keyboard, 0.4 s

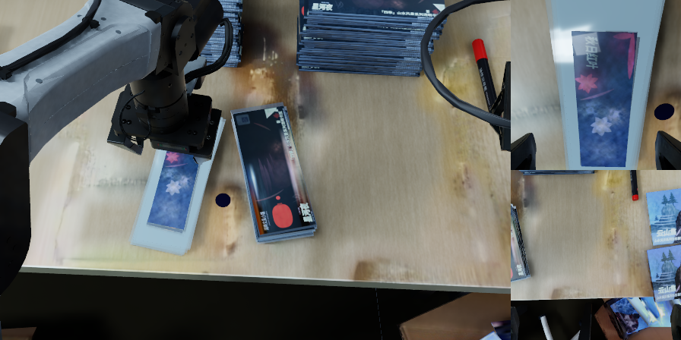R 276 395 261, 2 88 47, 100 -1 -4, 98. L -78 637 356, 0 100 2, 99 0 -16, 76. Camera 714, 4 89 46, 100 -5 0

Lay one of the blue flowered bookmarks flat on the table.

L> f4 x1
